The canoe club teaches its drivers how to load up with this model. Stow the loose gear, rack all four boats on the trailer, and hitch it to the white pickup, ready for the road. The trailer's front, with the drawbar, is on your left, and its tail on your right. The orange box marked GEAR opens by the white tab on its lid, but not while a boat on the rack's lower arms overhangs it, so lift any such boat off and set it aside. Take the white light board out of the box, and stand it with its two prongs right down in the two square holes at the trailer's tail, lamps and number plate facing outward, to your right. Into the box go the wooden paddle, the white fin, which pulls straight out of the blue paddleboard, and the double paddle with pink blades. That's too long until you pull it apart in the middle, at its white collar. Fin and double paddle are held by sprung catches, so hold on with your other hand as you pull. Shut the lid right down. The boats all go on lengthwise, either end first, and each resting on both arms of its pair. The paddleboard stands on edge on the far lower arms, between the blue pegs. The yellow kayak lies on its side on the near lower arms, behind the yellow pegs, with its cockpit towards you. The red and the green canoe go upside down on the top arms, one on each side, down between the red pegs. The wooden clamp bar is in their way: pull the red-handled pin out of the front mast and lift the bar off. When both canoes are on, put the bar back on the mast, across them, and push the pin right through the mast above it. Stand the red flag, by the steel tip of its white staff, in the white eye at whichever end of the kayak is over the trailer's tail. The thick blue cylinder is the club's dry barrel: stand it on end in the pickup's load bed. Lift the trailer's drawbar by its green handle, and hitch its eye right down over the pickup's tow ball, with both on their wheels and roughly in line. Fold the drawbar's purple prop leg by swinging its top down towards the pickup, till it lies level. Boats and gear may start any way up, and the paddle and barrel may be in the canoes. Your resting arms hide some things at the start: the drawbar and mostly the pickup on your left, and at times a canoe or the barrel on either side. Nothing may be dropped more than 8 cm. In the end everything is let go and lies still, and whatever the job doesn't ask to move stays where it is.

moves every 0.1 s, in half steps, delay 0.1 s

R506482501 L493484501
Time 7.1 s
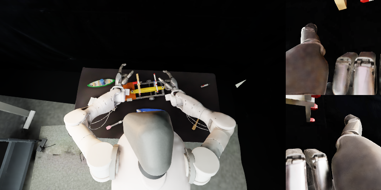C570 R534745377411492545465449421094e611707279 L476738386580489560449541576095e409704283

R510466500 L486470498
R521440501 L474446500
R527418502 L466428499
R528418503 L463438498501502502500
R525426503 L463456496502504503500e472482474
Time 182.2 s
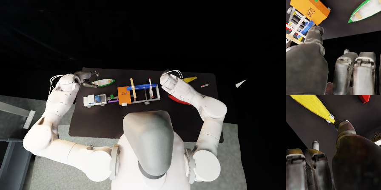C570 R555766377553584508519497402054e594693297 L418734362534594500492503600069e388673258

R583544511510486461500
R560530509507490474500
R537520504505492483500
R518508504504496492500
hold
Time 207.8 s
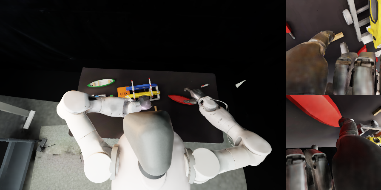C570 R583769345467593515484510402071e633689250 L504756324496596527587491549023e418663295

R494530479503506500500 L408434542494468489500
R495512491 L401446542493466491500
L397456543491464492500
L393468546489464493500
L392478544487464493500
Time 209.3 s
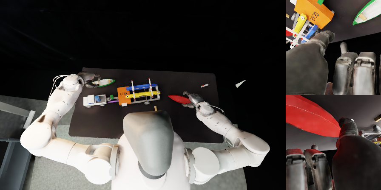C570 R582774341467593518480511403071e633691250 L422735360531595498497503600023e389667259

L482498509501492494500
hold
hold
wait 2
R500514503
R499526506500502500500
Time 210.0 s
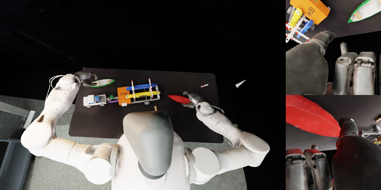C570 R582775341467593518480512403071e633691250 L418734361535594500492503600023e389667260

R497534505
R497538505
R497534502
R497530502500502500500
R497516502500502500468
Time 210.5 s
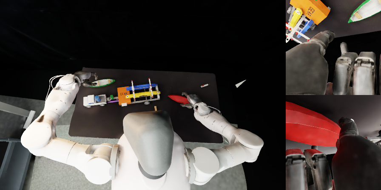C570 R582783343468593519479512403071e631695255 L418734361535594500492503600023e389667260

R500504500500500500468
R502502499500500500489
R500500500500500500489
R500500500500500500489
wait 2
R500484500
R500470500
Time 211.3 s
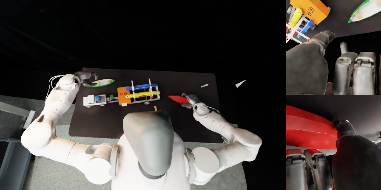C570 R581784343468593519478512403054e630695255 L418734361535594500492503600023e389667260

R503466500
R502466499
R500482500
hold
hold
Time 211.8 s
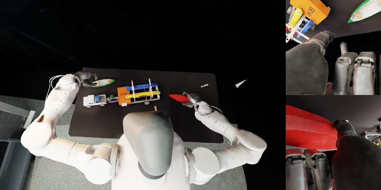C570 R581777343468593519478512403054e632693253 L418734361535594500492503600023e389667260

hold
R487490503497502505490
R475480504495502509490
R449458510492500516490
R430444512490502523490
R417432514490500526490
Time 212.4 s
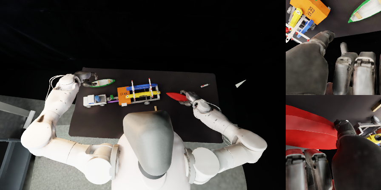C570 R573771344459590515476505403054e632692254 L418734361535594500492503600023e389667260

R410428512487498528490
R406428510485496527490
R405430509486492524490
R401436504488484514490
R399442498489480509490
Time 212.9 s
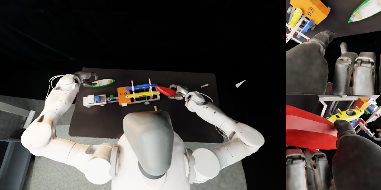C570 R548752347439579501481487403054e628692262 L418734361535594500492503600023e389667260

R394448492491474502490
R390456490492468493490
R390468487494466487490
R390480487498464481490
R396496490500468474490
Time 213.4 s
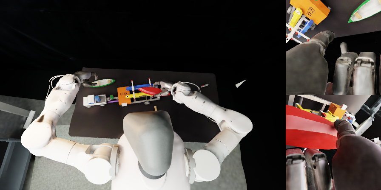C570 R520741345446581478507479403054e617690280 L418734361535594500492503600023e389667260

R401506491504472469490e409462582
R429506494504480476490e428460557
R454504500506488485490
R480504500504496492490
R494500499
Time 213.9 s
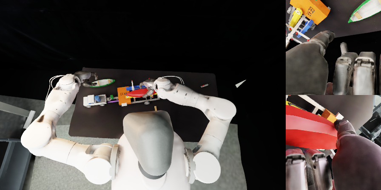C570 R501742343468591473521479405054e600684295 L418734361535594500492503600023e389667260

hold
hold
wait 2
R502510499502496503490
R503518498505494506490
R503520500502498506490
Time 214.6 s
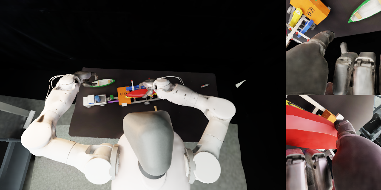C570 R500743343468591474523481405054e599684296 L418734361535594500492503600023e389667260

R501518502501498504490
R501516502e497492502
R500516500e495488504
R498508501502500499528
R500502500500500500528
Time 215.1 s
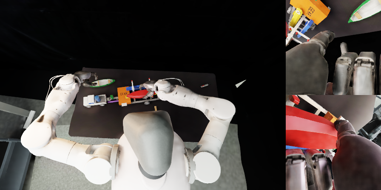C570 R501747343466590474525482405058e600685295 L418734361535594500492503600023e389667260

R500500500500500500515
hold
hold
hold
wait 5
R500482500 L501516507498500507540
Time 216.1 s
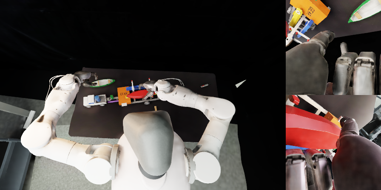C570 R501748343466591474525482405076e600684295 L418734361535594500492503600023e390667261

R500466500 L498532514496500514540
R507456502 L498560527491498525527
R515454503500502500500 L498584540492496535512
R540470509501504502500 L501598547492494539505
R564486513501502504500e542476472 L500606551494490541500
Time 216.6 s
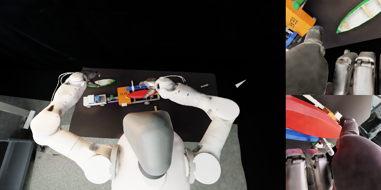C570 R503738344466590475524482404076e603680293 L417750369514599495488506599071e396666273

R593492521501502504500e555478460 L501600547496488537500
R611490527502504506500 L503592543498488532500
R619494526502506506500 L502564532499490524500
R619494526504508505500 L505540519500494516500
R621496524506508501500 L502518509501496507500
